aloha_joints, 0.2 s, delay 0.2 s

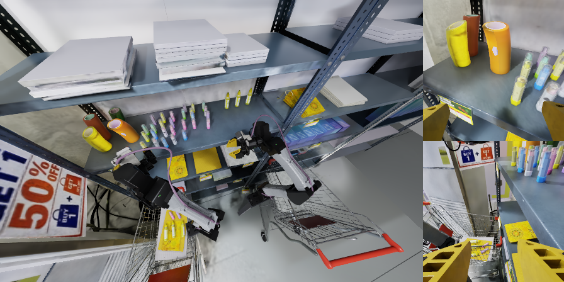R joints 12 66 84 -48 -65 -27, 217 -27 418, 17 96 -22, 98 -18 -2, 46. L joints 45 72 104 -45 27 2, 288 407 501, 94 29 -20, 31 -95 8, 94. Camera -81 194 970, 56 -22 -80, -37 -93 0
[0.785, 1.263, 1.823, -0.781, 0.477, 0.027, 0.99, 0.206, 1.149, 1.460, -0.841, -1.127, -0.467, 0.49]

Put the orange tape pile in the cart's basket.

[0.643, 1.417, 1.690, -0.283, 0.375, -0.207, 1.00, 0.206, 1.149, 1.460, -0.841, -1.127, -0.467, 0.49]
